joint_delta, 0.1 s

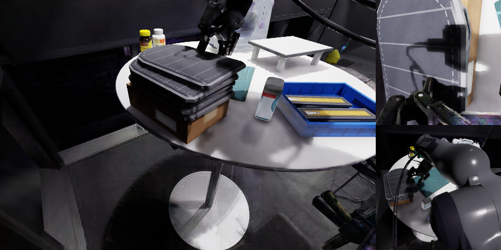R joints 17 35 -12 -92 48 112 151, 647 213 113, -13 55 -82, 19 -80 -57, 85. Camera 289 508 273, 64 -44 -63, -54 -84 4

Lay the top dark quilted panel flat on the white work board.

R467513506527542441479499
